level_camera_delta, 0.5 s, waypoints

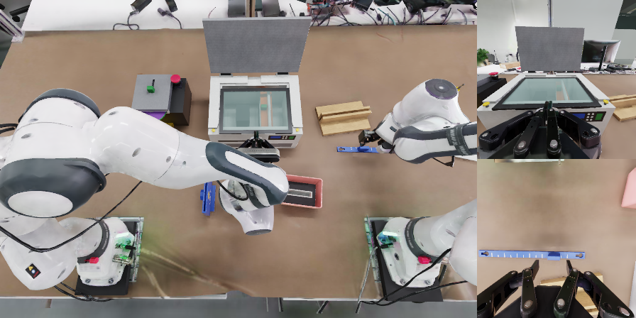R 480 863 352, -1 100 0, -100 -1 2, 61. L 45 782 353, 1 31 95, 100 0 -1, 1. Camera 938, -2 95 32, 100 2 0

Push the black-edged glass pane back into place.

R500500500500500500501 L497501501499500500499
